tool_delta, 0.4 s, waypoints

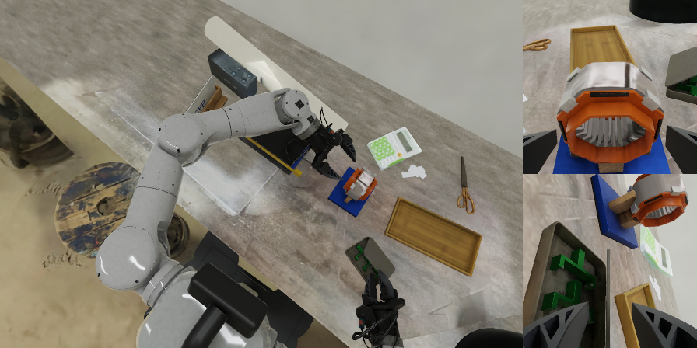R 337 884 1, 11 37 92, 43 -85 29, 31. L 260 822 319, 71 47 -53, -60 1 -80, 84. Camera 954, 0 94 34, 100 0 0

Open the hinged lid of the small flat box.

R500496530499500499499 L500500500
